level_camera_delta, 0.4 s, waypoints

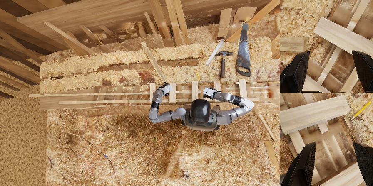R 54 1572 181, -51 79 33, 44 -9 89, 48. L -247 1552 209, 29 90 32, 45 16 -88, 58. Camera 1690, -29 95 12, 95 30 0

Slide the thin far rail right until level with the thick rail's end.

R485516508494490491499 L488495505509494490501
